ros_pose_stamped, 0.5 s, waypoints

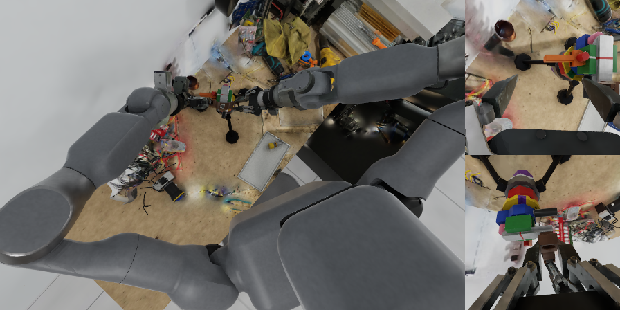R 419 -21 272, 35 60 -72, -87 50 -1, 24. L 503 94 238, 24 -42 -88, -53 -81 24, 87. Camera 172 95 1094, 11 -5 -99, -39 -92 0
right_pose: {position: {x: 0.4186, y: -0.0206, z: 0.2719}, orientation: {x: -0.466, y: 0.803, z: 0.184, w: 0.322}}
right_gripper: {position: 0.0239}
left_pose: {position: {x: 0.5026, y: 0.0936, z: 0.2383}, orientation: {x: 0.936, y: -0.249, z: 0.174, w: 0.176}}
left_gripper: {position: 0.0871}

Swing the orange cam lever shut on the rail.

right_pose: {position: {x: 0.4186, y: -0.0205, z: 0.2719}, orientation: {x: -0.466, y: 0.803, z: 0.184, w: 0.322}}
right_gripper: {position: 0.0000}
left_pose: {position: {x: 0.5060, y: 0.0856, z: 0.2223}, orientation: {x: 0.936, y: -0.253, z: 0.173, w: 0.175}}
left_gripper: {position: 0.0050}
